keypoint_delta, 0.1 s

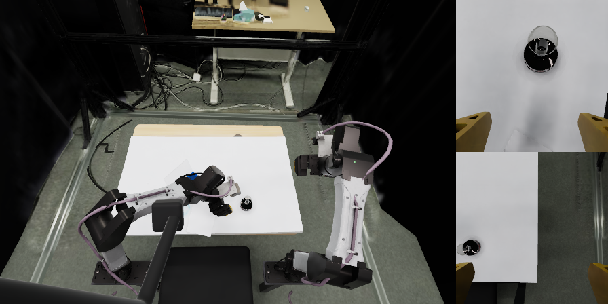R 308 670 403, 0 87 50, 100 -1 2, 94. L 20 893 374, 58 80 16, 28 -1 -96, 73. Camera 989, 2 83 56, 100 -3 0

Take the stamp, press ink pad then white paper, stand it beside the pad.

R500500500 L508491503506496508508494499
